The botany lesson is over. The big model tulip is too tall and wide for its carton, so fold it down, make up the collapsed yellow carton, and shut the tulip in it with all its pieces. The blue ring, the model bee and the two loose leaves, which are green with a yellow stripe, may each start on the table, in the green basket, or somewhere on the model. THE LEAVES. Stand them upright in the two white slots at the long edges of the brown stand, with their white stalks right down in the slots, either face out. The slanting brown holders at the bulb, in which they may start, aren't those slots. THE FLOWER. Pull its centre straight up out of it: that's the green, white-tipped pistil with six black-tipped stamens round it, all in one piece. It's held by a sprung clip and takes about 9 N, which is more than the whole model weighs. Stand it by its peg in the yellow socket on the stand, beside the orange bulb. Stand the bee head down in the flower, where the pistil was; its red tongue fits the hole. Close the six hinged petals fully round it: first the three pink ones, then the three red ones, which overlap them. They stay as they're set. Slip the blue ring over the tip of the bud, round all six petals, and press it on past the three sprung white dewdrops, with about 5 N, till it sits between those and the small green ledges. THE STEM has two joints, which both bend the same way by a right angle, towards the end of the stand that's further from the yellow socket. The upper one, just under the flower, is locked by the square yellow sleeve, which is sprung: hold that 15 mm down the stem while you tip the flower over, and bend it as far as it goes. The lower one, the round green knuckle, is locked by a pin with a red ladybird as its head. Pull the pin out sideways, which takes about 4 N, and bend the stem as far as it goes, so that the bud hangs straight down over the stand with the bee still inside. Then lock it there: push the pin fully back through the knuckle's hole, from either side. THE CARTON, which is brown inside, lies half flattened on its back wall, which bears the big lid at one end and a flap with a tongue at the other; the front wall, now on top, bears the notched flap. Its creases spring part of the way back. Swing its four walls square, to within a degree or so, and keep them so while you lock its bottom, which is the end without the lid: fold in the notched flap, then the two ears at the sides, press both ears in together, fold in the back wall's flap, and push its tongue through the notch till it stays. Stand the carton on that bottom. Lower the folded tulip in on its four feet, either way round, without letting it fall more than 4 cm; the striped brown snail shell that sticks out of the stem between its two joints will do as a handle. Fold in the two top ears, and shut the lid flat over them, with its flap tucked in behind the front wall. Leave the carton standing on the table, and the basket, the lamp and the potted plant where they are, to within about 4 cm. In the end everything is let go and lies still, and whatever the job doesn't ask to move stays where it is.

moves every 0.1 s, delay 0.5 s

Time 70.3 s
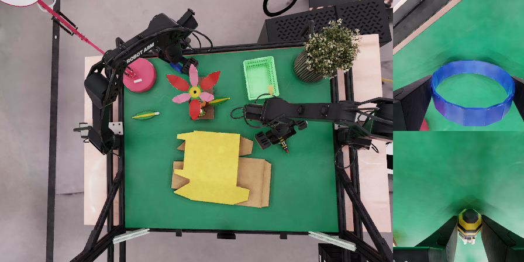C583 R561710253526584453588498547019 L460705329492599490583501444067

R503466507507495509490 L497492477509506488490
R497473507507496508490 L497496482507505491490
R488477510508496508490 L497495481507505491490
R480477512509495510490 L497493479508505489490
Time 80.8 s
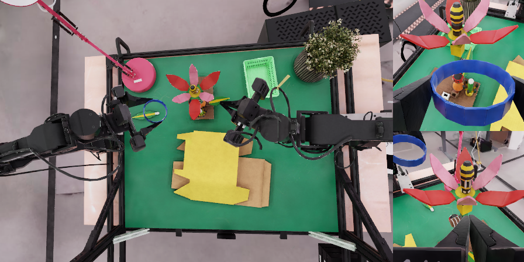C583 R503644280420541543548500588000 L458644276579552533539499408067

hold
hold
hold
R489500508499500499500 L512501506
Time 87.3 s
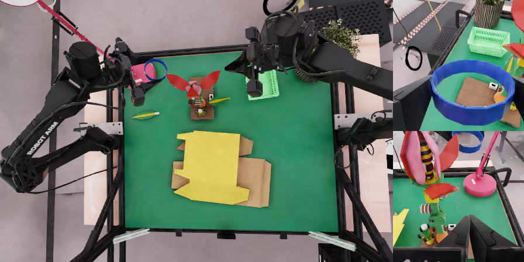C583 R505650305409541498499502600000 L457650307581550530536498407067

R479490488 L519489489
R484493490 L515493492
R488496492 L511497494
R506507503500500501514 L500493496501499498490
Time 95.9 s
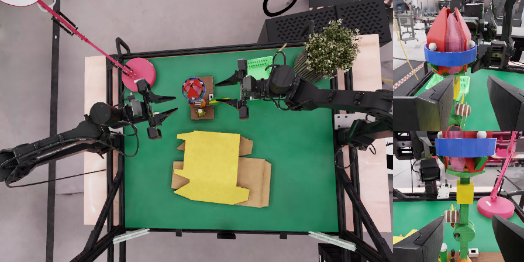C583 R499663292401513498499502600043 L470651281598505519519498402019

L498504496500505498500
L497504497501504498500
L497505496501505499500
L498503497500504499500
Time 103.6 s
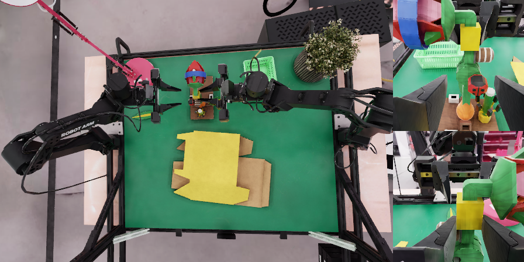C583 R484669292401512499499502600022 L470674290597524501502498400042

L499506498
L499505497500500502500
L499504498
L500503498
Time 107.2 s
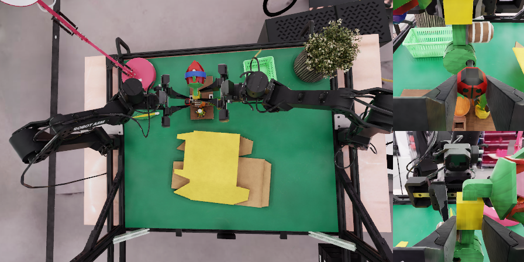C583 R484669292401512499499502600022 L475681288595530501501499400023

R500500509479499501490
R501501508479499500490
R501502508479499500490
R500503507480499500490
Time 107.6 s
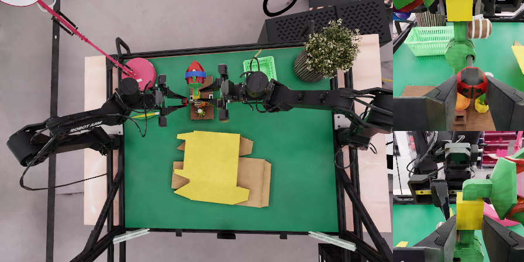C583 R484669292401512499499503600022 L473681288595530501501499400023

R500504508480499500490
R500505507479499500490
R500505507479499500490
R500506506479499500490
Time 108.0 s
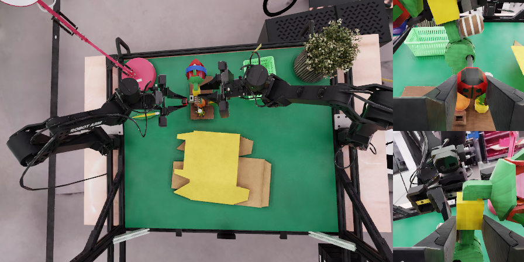C583 R484669295401511495499532595022 L473681288595530501501499400023

R500505506480499500490
R500507506480499500490
R500506506480499500490
R500508505479499500490
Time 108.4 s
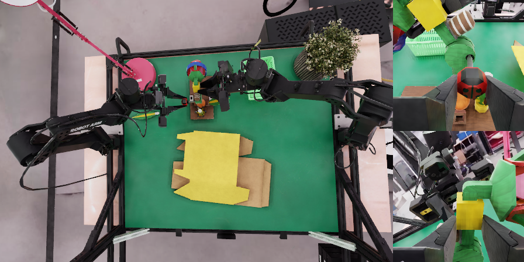C583 R484671298401509491498561579022 L473681288595530501501499400023

R499508504480499500490
R499507503479499500490
R500508503480499500490
R500508503479499500490
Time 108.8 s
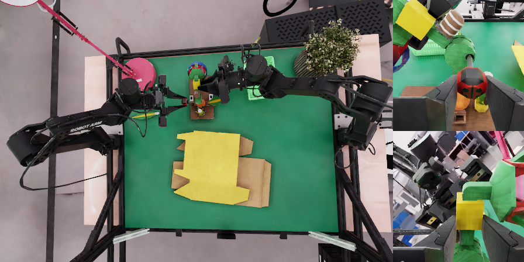C583 R484673301401506489498579562022 L473681288595530501501499400023

R500505502488499500490
R500505501489499500490
R500505500489499500490
R500505501487500500490
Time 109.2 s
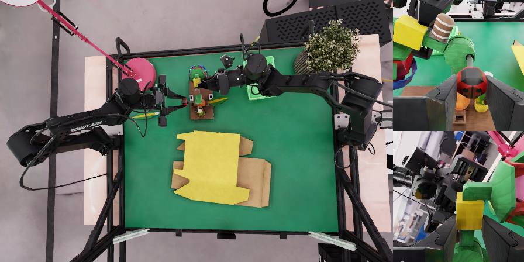C583 R484676302401503487498593537022 L473681288595530501501499400023

R500506500487500500490
R500505501487500500490
R500506500487499500490
R500503500492499500490
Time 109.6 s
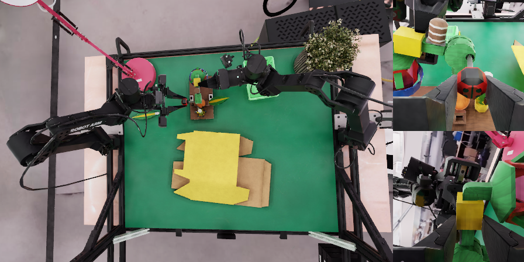C583 R484678303401500486498598519022 L473681288595530501501499400023

R500500500497500500490
hold
hold
hold
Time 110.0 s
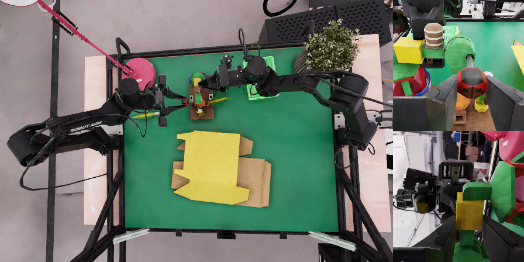C583 R484680303401498486498600501022 L473681288595530501501499400023

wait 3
L503499500
L507499500500499500490
L510499499
L510499500
L509499501
L508499500
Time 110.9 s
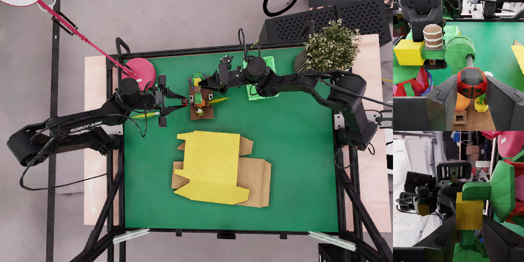C583 R484680303401498486498600499022 L473681288595530501501499400023

L507499500
L504500500
L503500500
L505499500
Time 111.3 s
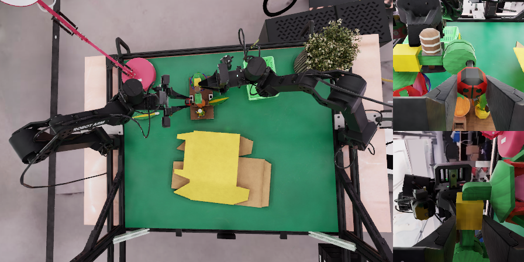C583 R484680303401498486498600499022 L477681288595531502502499400023

L506499500
L505500500
L504499500
L502499500
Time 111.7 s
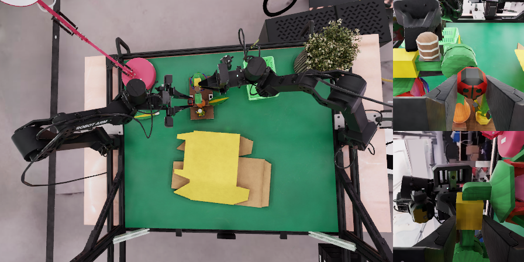C583 R484680303401498486498600499022 L478681288595531502502499400023

L502499500
L502499500
hold
hold
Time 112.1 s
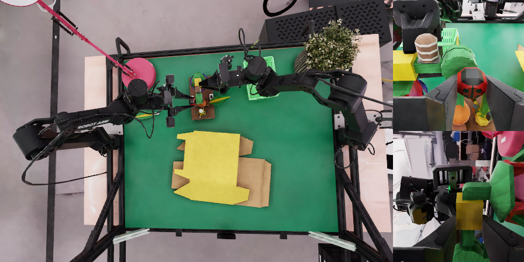C583 R484680303401498485498600499022 L480681288595531502502499400023

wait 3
R499498500 L500500500500500500517
R499495500 L500499499500500499517
R498496499500500501514 L501499500500500499515
R499497499
R500497501500500501496
R500497501501500500488
R500498501501500500492
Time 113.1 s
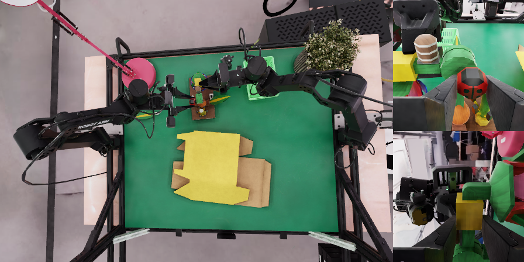C583 R484680303401498486498600499022 L480681288595530502502500400037

R500498501
hold
hold
R500499500500500500506
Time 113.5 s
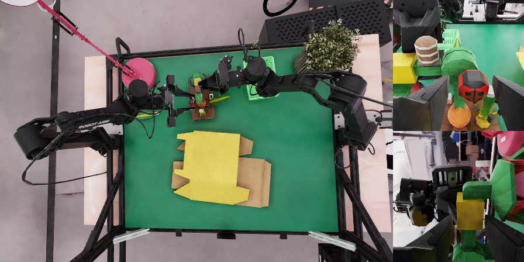C583 R483680303401498486499600498022 L480681288595530502502500400039

R500499500500500500506
R500498500500500501505
hold
hold
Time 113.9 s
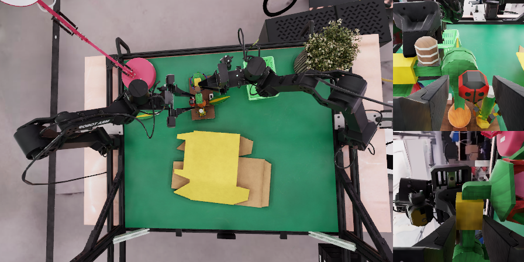C583 R483680303401498485499600498023 L480681288595530502502500400039

hold
L485498501496498502500
L470495502492496503500
L477496501494497502500
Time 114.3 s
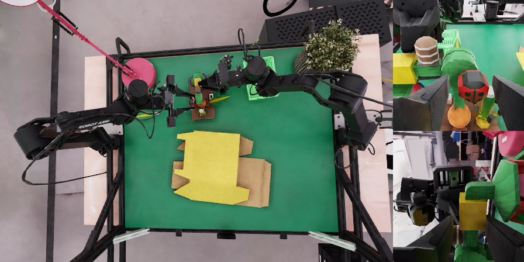C583 R483679303401497485498600499028 L480681288595530502502500400039

R507501501 L490501501491496502500
R514500502 L496504503486494504500
R521500502 L495506506482491505500
R525498503 L495506505483490505500
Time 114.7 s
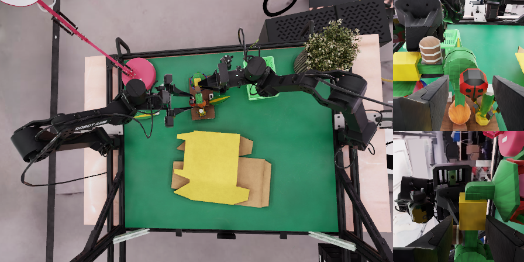C583 R483679303401497485498600498028 L475680288595532503505494400039

R524484503503500500500 L495506504484491504500
R521473504506501500500 L495505503486492504500
R515472502507500500500 L496504502489494503500
R507473500512501500500 L496504503488493504500
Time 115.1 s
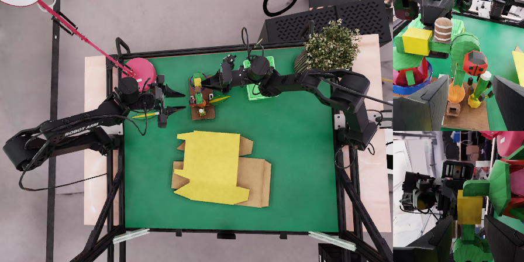C583 R488679304401498486498600498028 L471681289593537504514477404039

R502472498516502499500 L495505504485491504500
R501469497520502499507 L494506503483489505500
R502470498520502499507 L493506503483489505500
R504471496520501499507 L493506503484489504500
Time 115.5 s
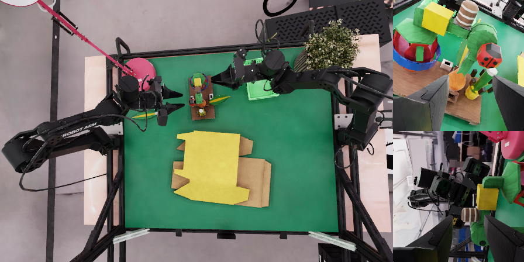C583 R497670305401498486497600506028 L469684290590543508527459413039

R505472494519501500500 L492506503484489504500
R506476494519501499505 L492505503484488504500
R507479494520501499500 L491505502484488505500
R508486494520501499500 L491505502484488504500
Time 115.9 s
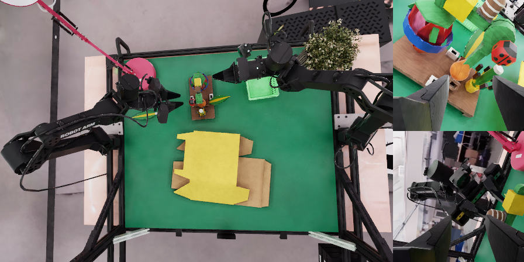C583 R497660304401502487499596528034 L467686291586550510540445427039

R507491494520501499500 L491505502484488504500
R506503495520500499500 L491505501485488504500
R504512495520500498500 L491505500485487505500
R503524497520500498500 L490504500485487505500
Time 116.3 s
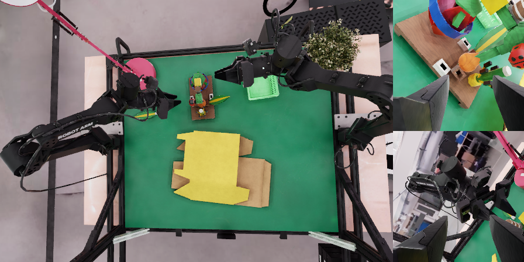C583 R500649302401507489500583556040 L463688292581558511555432452039

R502533497519499498500 L490505500486487504500
R501525498512499499500 L494503501491491502500
R502524499510500499500 L494503500492492502500
R503529498513500499500 L493502499491491503500
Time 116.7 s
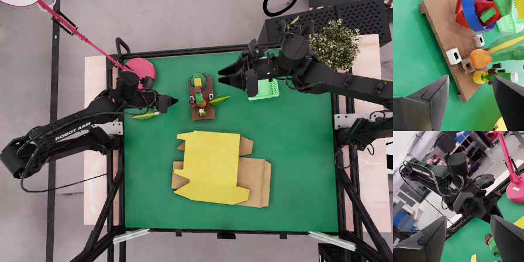C583 R502651300401511491500565576040 L459690292575565512566428478039

R504532497513499498500 L492502499491491503500
R505532496513499498500 L493502500492491503500
R507532495514499498500 L492503500490490503500
R506528495513499499500 L493502500491491503500
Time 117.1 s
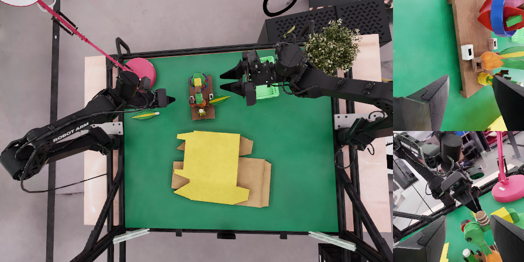C583 R503660299401513492500552585040 L457691292572569512570428494039

R508528494513499498500 L492503499491490503500
R510531493515499498500 L491502498491489503500
R509526495512499498500 L492502499492490503500
R511525493513498498500 L491502499492490503500
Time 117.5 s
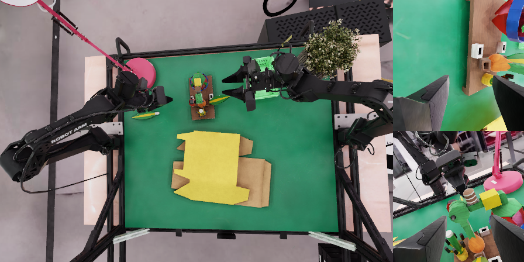C583 R505673297402517494500534594040 L454693292567573512572432513039

R514528491515498498500 L490502498490488504500
R511523492512498498500 L492502499492491503500
R504510497505500500500 L491502498492490503500
L489502497491487504500
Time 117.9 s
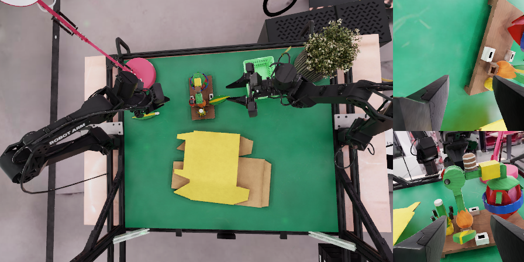C583 R509685295402520495498514599040 L450694291561578512571439534039

L486502497488483505500
L486502497488484505500
L486501496489484505500
L486501495489483505500
